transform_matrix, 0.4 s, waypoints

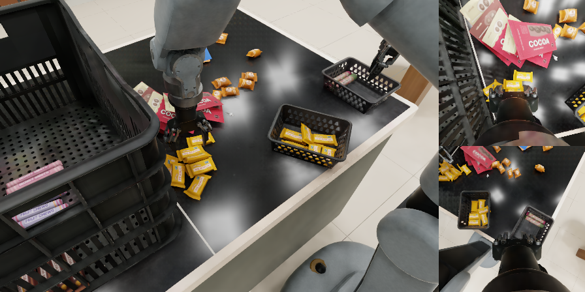R 344 -204 137, 18 11 -98, 50 -87 -1, 43. L 502 298 24, 3 -1 -100, -25 -97 0, 77. Camera 51 535 626, 52 -39 -76, -60 -80 0
right matrix: 0.848 0.500 0.175 0.344 0.488 -0.866 0.107 -0.204 0.205 -0.005 -0.979 0.137; gripper: 0.043
left matrix: 0.969 -0.247 0.029 0.502 -0.247 -0.969 -0.007 0.298 0.030 -0.001 -1.000 0.024; gripper: 0.077

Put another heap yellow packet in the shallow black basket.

right matrix: 0.848 0.500 0.176 0.344 0.488 -0.866 0.107 -0.204 0.205 -0.005 -0.979 0.137; gripper: 0.044
left matrix: 0.969 -0.243 0.034 0.504 -0.243 -0.970 -0.011 0.297 0.036 0.002 -0.999 0.012; gripper: 0.042
